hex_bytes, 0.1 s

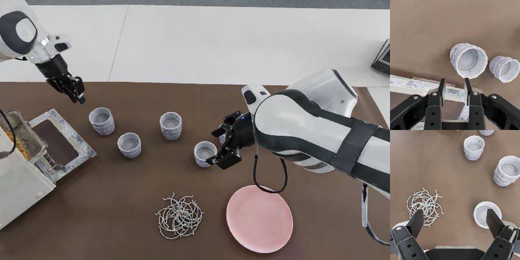R 52 575 334, -62 78 6, 21 9 97, 88. L -385 645 561, 24 96 -14, 90 -28 -34, 32. Camera 792, 1 83 56, 100 -2 0

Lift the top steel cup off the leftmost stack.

8307E985381E82A7B400080180182E7ED7FA80BA4C
